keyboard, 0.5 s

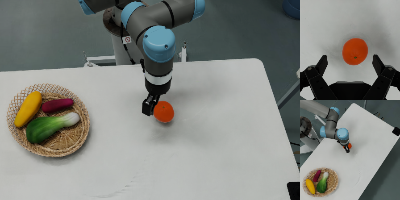R 27 781 410, 0 100 0, 48 0 88, 89. Camera 887, 1 88 47, 100 -1 0

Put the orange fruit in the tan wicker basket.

> d10 f16 w1 e1 x1
